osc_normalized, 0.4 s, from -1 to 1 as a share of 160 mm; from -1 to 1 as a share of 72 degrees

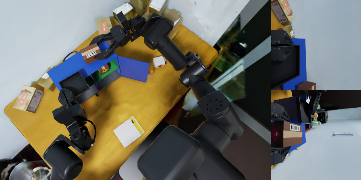R 589 -137 326, 31 91 -26, 95 -32 0, 58. L 536 84 325, 91 -19 -37, -21 -98 -1, 4. Camera 163 26 1028, 21 -22 -95, -73 -69 0

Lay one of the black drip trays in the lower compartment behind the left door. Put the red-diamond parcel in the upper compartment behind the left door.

[-0.005, -0.007, 0.013, 0.002, -0.001, 0.000, 0.48, -0.354, -0.020, -0.451, 0.004, 0.023, 0.068, 1.00]
